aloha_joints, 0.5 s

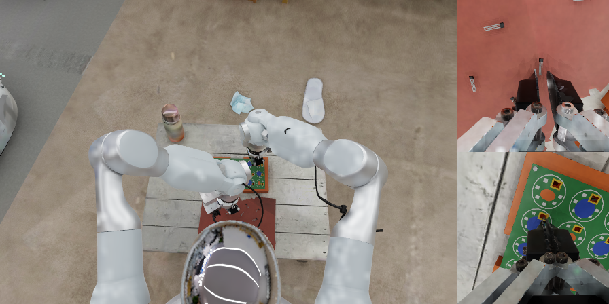R joints 42 79 -103 67 -139 19 51, 581 -57 350, 8 3 -100, -93 -37 -8, 3. L joints -50 -83 110 -97 56 -43 11, 403 22 328, 0 0 -100, 89 47 0, 10. Camera -29 -4 1602, 46 3 -89, 5 -100 -1
[-0.881, -1.441, 1.920, -1.686, 0.976, -0.743, 0.189, 0.10, 0.733, 1.383, -1.800, 1.163, -2.433, 0.326, 0.883, 0.03]

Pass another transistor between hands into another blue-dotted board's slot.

[-0.892, -1.470, 1.955, -1.676, 0.973, -0.714, 0.156, 0.10, 0.699, 1.375, -1.772, 1.147, -2.468, 0.334, 0.888, 0.00]
